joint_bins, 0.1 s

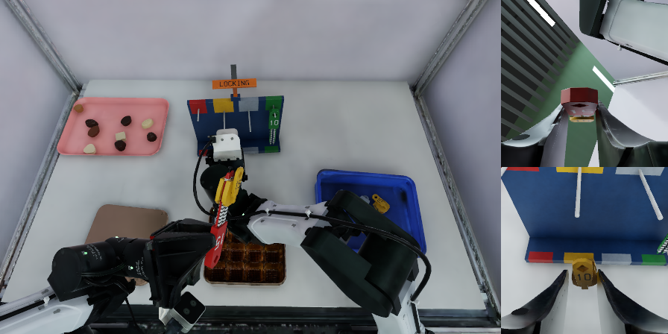R joints 51 122 67 40 47 8, 420 36 115, 98 7 -16, 8 -100 4, 23. L joints -45 67 18 81 50 107, 132 26 356, -15 -92 35, 63 -36 -69, 26. Camera 27 -23 737, 49 1 -87, 1 -100 0

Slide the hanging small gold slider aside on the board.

124 124 116 142 123 123 0 128 128 128 128 128 128 0
